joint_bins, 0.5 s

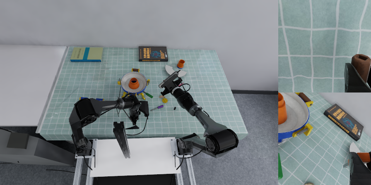R joints 16 69 -36 -17 -2 -14, 343 -192 227, 87 25 -43, 45 -76 47, 16. L joints -63 106 -68 2 56 27, 170 7 53, 0 2 -100, -100 -2 0, 19. Camera -194 -8 968, 52 -2 -85, -1 -100 2

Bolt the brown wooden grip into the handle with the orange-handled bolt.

128 128 128 128 128 128 0 128 128 128 128 128 128 0
